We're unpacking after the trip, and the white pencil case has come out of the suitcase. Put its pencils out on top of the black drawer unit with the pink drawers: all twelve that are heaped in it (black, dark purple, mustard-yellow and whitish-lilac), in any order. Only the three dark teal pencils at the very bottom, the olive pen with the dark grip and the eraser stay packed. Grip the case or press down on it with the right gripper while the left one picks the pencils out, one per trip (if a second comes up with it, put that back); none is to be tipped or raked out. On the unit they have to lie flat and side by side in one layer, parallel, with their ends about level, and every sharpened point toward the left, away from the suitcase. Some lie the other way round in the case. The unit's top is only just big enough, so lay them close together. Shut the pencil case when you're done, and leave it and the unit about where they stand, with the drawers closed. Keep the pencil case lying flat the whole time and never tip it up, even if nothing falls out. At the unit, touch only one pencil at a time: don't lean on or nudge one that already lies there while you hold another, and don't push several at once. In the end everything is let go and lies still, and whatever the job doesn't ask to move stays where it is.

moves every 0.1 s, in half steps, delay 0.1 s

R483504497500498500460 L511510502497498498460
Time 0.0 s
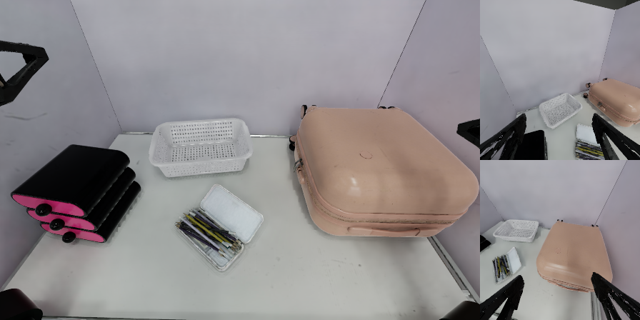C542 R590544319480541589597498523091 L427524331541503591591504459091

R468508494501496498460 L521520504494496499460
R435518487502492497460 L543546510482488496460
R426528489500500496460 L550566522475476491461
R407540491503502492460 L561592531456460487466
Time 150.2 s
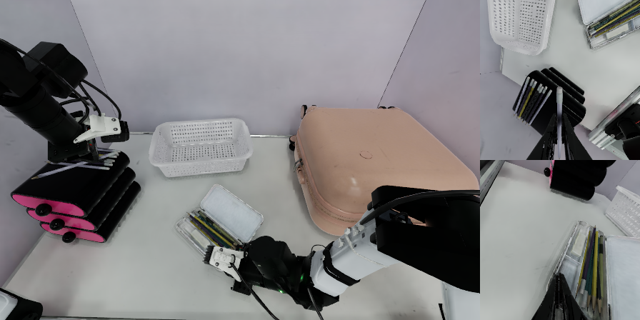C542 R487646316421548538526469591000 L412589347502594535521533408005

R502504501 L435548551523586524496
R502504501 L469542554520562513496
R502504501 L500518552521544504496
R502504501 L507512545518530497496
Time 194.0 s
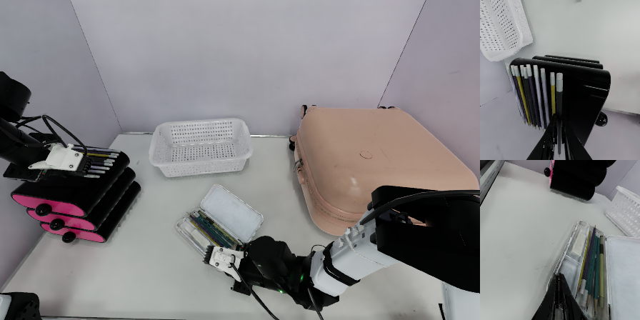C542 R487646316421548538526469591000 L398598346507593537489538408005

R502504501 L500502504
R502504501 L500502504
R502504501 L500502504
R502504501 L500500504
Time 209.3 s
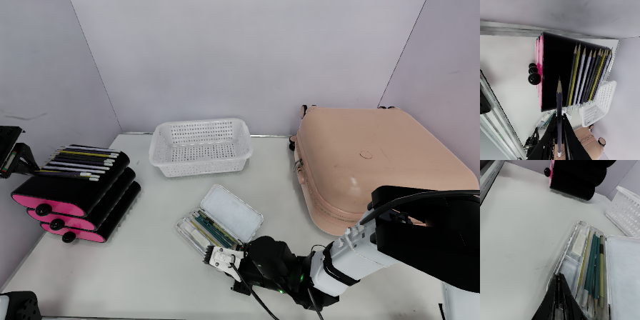C542 R487646316421548538526469591000 L388592339506593537505462593004

R502504501 L466548569512520503497
R502504501 L473534561514516504497
R502504501 L478514550516510505497
R502504501 L482506540513508506497
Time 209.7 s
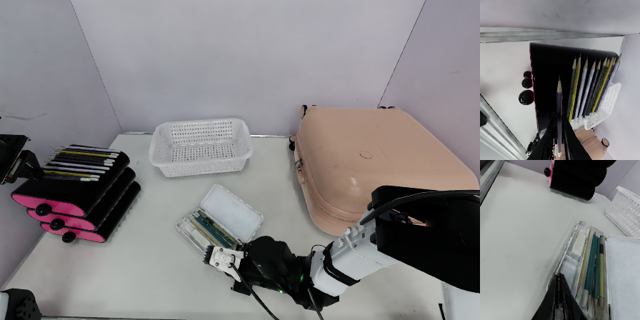C542 R487646316421548538526469591000 L387597343508592538510462592004

R502504501 L484506525507506507497
R502504501 L484508514500504507497
R502504501 L485508512500504507497
R502504501 L487508513500504507497
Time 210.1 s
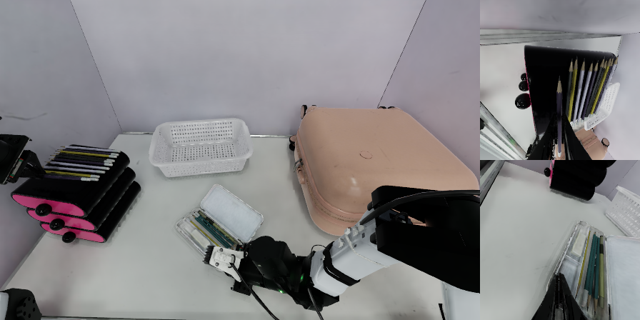C542 R487646316421548538526469591000 L386597344508592538510461591004

R502504501 L487508513501504506497
R502504501 L487508513501504506497
R502504501 L487508513501504506497
R502504501 L489508514501504506497
R502504501 L489508514501504506497
R502504501 L489506514
R502504501 L489506514
R502504501 L489504514
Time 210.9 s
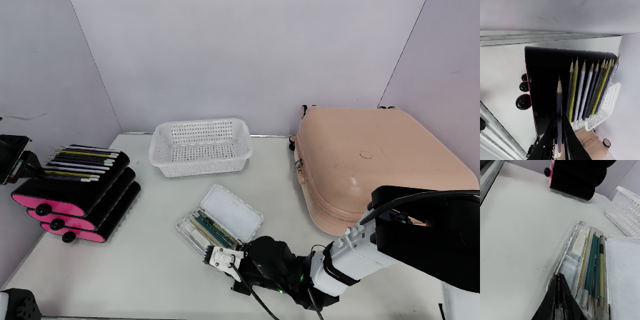C542 R487646316421548538526469591000 L386598343508592538511461591004

R502504501 L489504514
R502504501 L489504514
R502504501 L489504514
R502504501 L485510528505502503497
R502504501 L479514541511502502497
R502504501 L478516543512502500497
R502504501 L479516537510500499497
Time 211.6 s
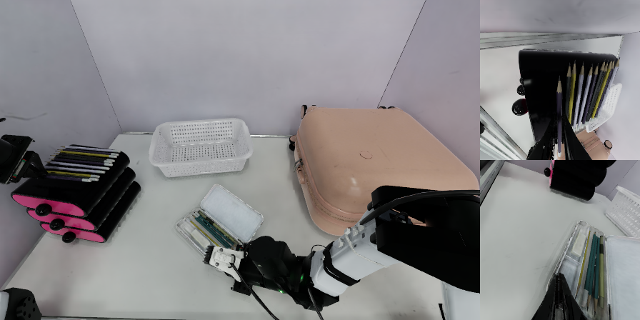C542 R487646316421548538526469591000 L384601347507592538512461591004

R502504501 L486506526509500501497
R502504501 L494500520507502500497
R502504501 L497500508503502499497
R502504501 L497504498497500501497
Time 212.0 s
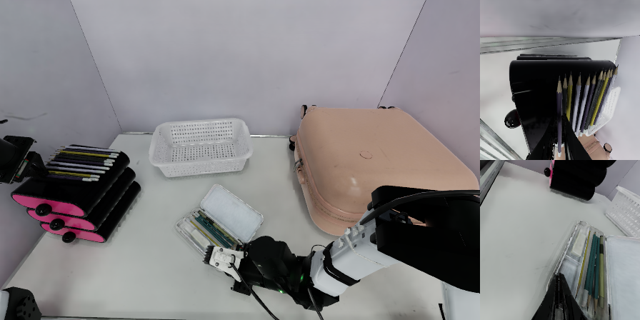C542 R487646316421548538526469591000 L383602348506592539513460591004

R502504501 L498504496
R502504501 L499504497
R502504501
R502504501
R502504501
R502504501
R502504501
R502504501
R502504501
R502504501
R502504501
R502504501
R502504501
R502504501 L499500506506502499497
R502504501 L500498512508502498497
R502504501 L500500512508502498497
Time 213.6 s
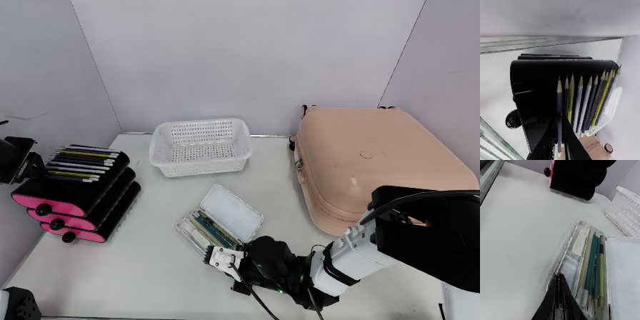C542 R487646316421548538526469591000 L383603348507592538513462592004

R502504501 L498496515510500499497
R502504501 L498494515512500500497
R502504501 L498494515510500499497
R502504501 L497492512510500499497
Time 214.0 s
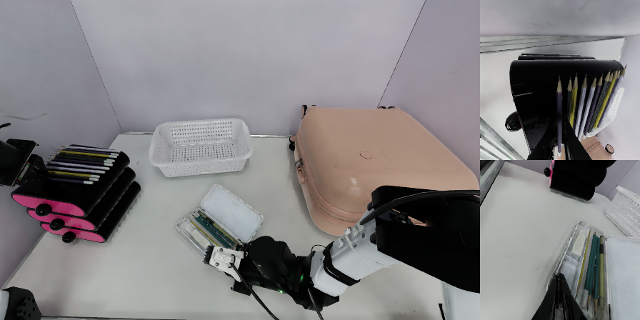C542 R487646316421548538526469591000 L383604348507592538513461591004

R502504501 L498492511510500499497
R502504501 L499496502504500500514
R502504501 L499500494501500503510
R502504501 L499500494499500502508
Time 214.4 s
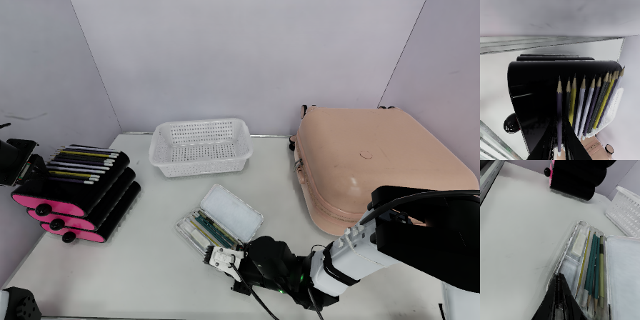C542 R487646316421548538526469591000 L383603349507592540513460591015

R502504501 L501502491
R502504501 L500490486
R502504501 L498480480499500502500
R502504501 L504456467
